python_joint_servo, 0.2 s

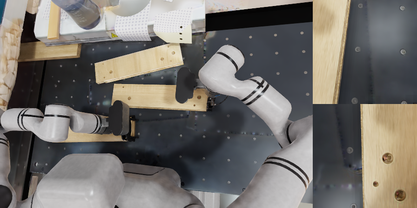R joints 42 87 -110 -94 -115 -98 143, 311 -188 18, 0 8 -100, 100 -5 0, 62. L joints -50 -78 139 126 113 76 -183, 195 91 21, 2 -24 -97, -100 -6 0, 62. Camera 150 -192 751, 18 26 -95, 5 -96 -26
right.servo_j([0.734, 1.518, -1.925, -1.644, -2.014, -1.714, 2.488])
right.gripper.move(0.062)
left.servo_j([-0.873, -1.365, 2.425, 2.208, 1.978, 1.318, -3.200])
left.gripper.move(0.062)

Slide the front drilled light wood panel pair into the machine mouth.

right.servo_j([0.827, 1.590, -1.949, -1.595, -2.033, -1.716, 2.529])
left.servo_j([-0.767, -1.235, 2.410, 2.243, 1.950, 1.270, -3.100])
